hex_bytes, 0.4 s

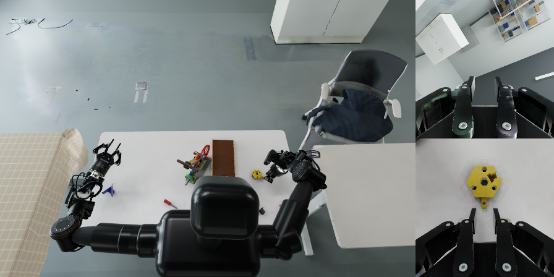R 354 1212 536, -22 97 12, 50 0 86, 28. L -435 987 603, 32 -1 95, -82 -50 27, 33. Camera 1267, 1 84 54, 100 -2 0

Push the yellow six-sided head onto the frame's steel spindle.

7FD7F88DD800800800B368008008008008008009C6
